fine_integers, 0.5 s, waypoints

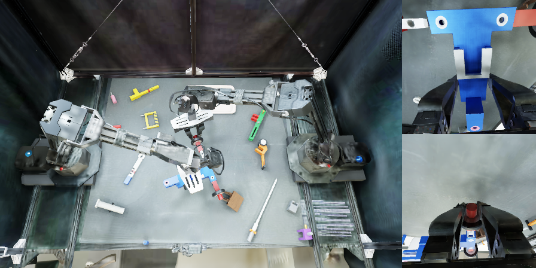R 74 -4 81, -24 -9 -97, 34 -94 0, 16. L -88 28 84, 0 0 -100, -94 -35 0, 44. Camera -319 -5 974, 41 -2 -91, -2 -100 2
7406,-388,8062,30210,5358,-4001,1578,-8800,2760,8381,-25752,17950,-20,4381

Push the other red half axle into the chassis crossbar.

6980,-570,8199,30198,5447,-4008,0,-8876,2734,8345,-25892,17836,47,0
